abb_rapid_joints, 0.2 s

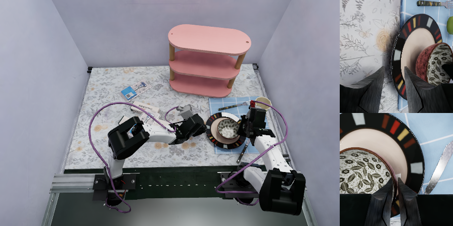R joints -8 57 27 -21 -2 10, 242 -327 67, 63 -6 -77, -26 -96 -13, 7. L joints -63 112 63 12 -21 -69, 264 -135 59, 66 -49 -57, 1 -75 66, 31. Camera -184 27 957, 51 1 -86, -1 -100 -2
T_ROB_R: MoveAbsJ [-7.9,56.8,27.0,-21.3,-1.8,10.2], vmax, fine, tool0;
T_ROB_R: g_MoveTo 6.9;
T_ROB_L: MoveAbsJ [-62.6,112.2,62.9,11.9,-21.2,-68.6], vmax, fine, tool0;
T_ROB_L: g_MoveTo 30.8;

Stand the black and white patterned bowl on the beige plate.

T_ROB_R: MoveAbsJ [-7.6,59.0,24.2,-14.4,-2.5,11.4], vmax, fine, tool0;
T_ROB_R: g_MoveTo 0.0;
T_ROB_L: g_MoveTo 29.9;
